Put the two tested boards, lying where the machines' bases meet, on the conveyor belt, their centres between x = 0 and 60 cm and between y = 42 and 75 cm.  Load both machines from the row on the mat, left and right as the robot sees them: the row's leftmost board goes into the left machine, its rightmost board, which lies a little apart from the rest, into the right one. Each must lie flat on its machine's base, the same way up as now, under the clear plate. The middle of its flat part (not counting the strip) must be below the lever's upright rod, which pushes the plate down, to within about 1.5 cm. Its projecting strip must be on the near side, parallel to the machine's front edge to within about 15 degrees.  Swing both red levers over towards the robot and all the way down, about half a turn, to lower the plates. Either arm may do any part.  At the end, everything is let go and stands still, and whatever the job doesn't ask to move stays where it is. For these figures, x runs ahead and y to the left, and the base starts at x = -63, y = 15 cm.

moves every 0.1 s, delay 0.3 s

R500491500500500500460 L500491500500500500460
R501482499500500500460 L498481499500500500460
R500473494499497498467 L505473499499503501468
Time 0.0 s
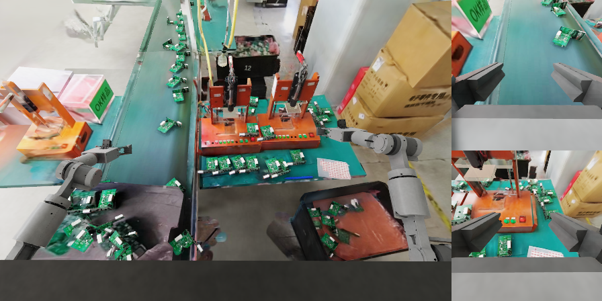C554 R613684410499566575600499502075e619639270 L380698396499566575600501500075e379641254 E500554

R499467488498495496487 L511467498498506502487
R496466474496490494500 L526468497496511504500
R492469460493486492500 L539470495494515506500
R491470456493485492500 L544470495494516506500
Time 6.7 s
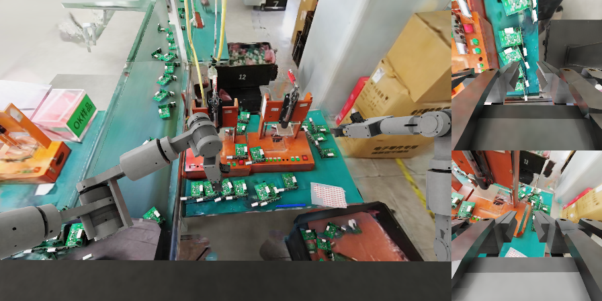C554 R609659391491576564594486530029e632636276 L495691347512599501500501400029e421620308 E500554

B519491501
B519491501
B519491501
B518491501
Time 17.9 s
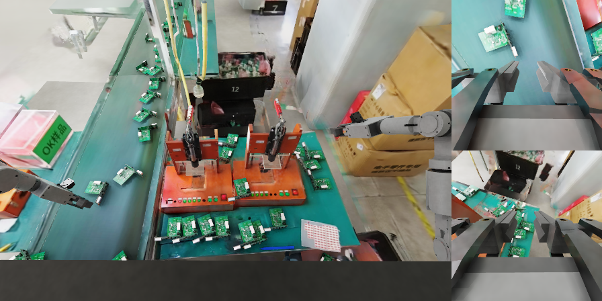C554 R606657391490576564594486531029e631634276 L368690327510598516591498458030e341625243 E500554

hold
L509504502500502499500e504503504
L534515507499505496500e514511513
L568526514498509493500e529519525
L600531518498514491500e543524536
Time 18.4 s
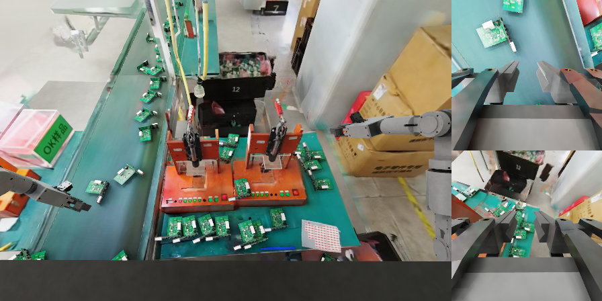C554 R606657391490576564594486531029e631634276 L367689324510598515590497457030e340624241 E500554

L623529520499519491500e555524545
L641522520501523491500e565520552
L648511517504526493500e571513554
L646499512507527495500e573504554
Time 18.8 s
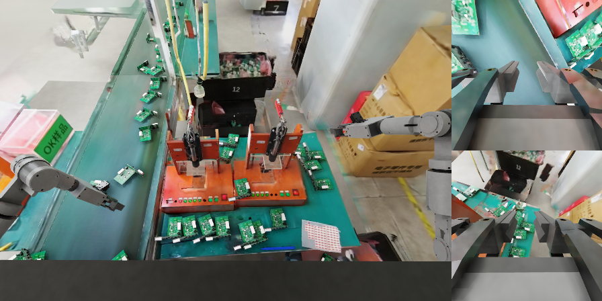C554 R606657391490576564594486531029e631634276 L394699329521597510583488446030e351631251 E500554

L635490508509527497500e572495550
L617484504511525499500e567489543
L595482502511521501500e557485534
L569484501509516501500e544486524
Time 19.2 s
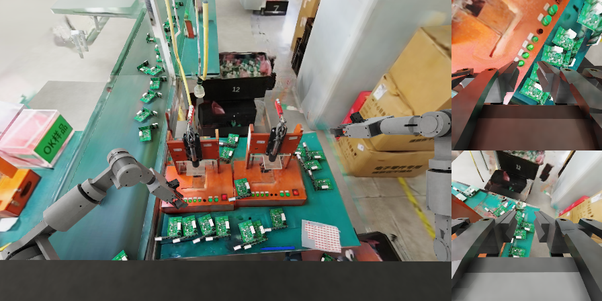C554 R606657391490576564594486531029e631634276 L462705336534594504551485415030e384636275 E500554

L540489500506510500500e525491513
L515495501502504500500e509496505
L502499501
hold
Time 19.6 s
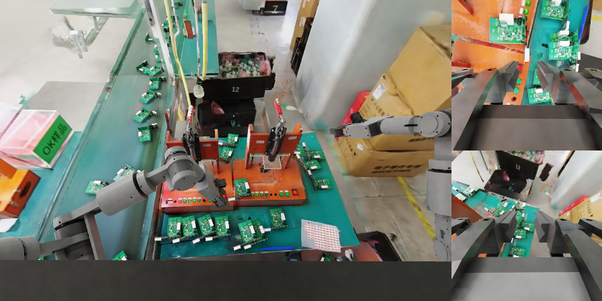C554 R606657391490576564594486531029e631634276 L499698337535593508524499403030e405631289 E500554

hold
hold
L505509501e503500498
L512527503e509499497
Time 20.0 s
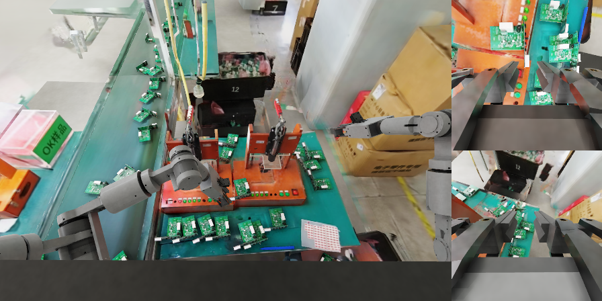C554 R606657391490576564594486531029e631634276 L500698337534594508522500403030e408630290 E500554

L512529503e509499498
L505513501e503500499
L501503500
hold
hold
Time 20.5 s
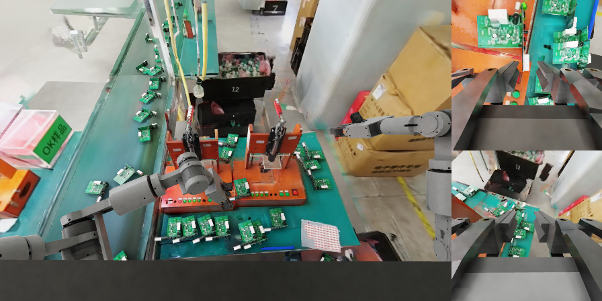C554 R606657391490576564594486531029e631634276 L503708337534594507523499403030e410630289 E500554

hold
hold
L500500500501500500470
L500500500501500500470
L499500500500500500482
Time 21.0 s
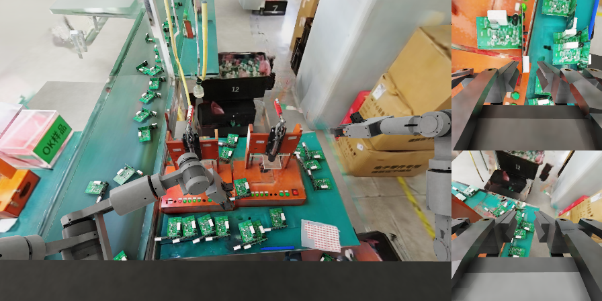C554 R606657391490576564594486531029e631634276 L503708337534594507523499403030e410630289 E500554

L500500500499500500490
L500500500500500500490
L500500500500500500490
L500492500
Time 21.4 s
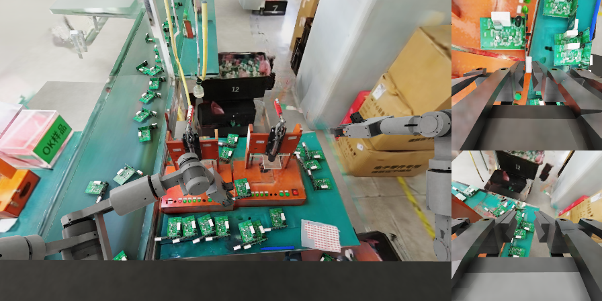C554 R606657391490576564594486531029e631634276 L503707338534594508523500403011e410630289 E500554

L500482500
L495473497500496500490
L489467495500493500490e484499510
L475469487500488500490e472504502
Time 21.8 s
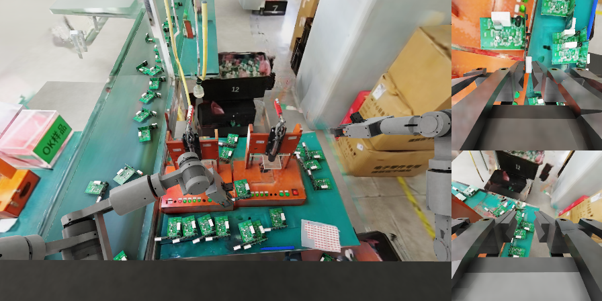C554 R606657391490576564594486531029e631634276 L503707337534594508522500403011e410630289 E500554

L461472482501483500490
L478485488501490500490
L493500496e495500500
Le498499505
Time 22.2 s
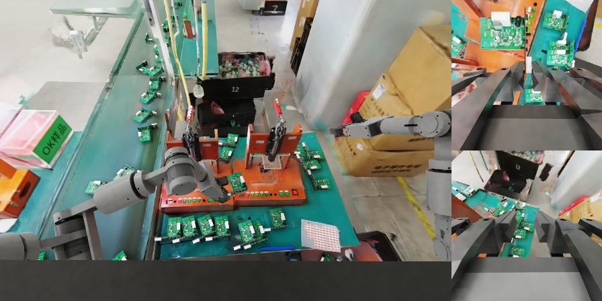C554 R606657391490576564594486531029e631634276 L496690334533593514537500407011e404630291 E500554

hold
hold
hold
L492503501499498499490e494502496
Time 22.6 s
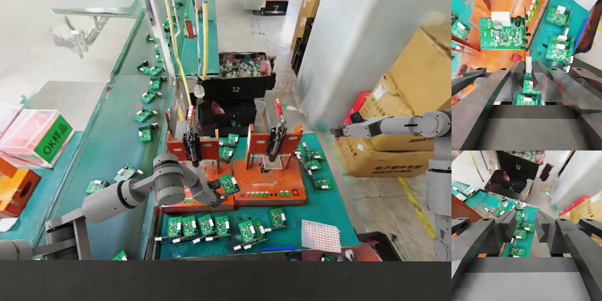C554 R606657391490576564594486531029e631634276 L492689331532594515542500409011e400633287 E500554

L470511502497494497490e477509481
L440521503495488496490e457514462
L410528503495483497490e442513445
L386528501497480499490e433506433
L371522499500480502490e432497429
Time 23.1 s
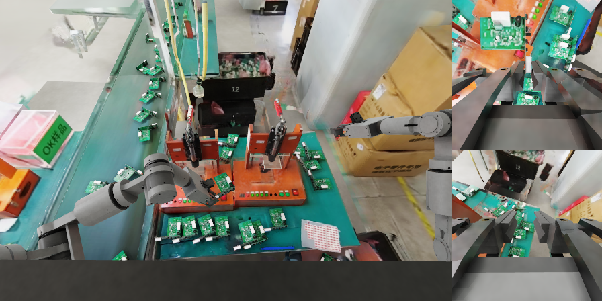C554 R606657390490576564594486531029e631634276 L484692333534593515548497412011e393634281 E500554

L372514494501482505490e440488433
L393505493502487506490e453484447
L432501494502493505490e472487466
L474500496501497502490e489494486
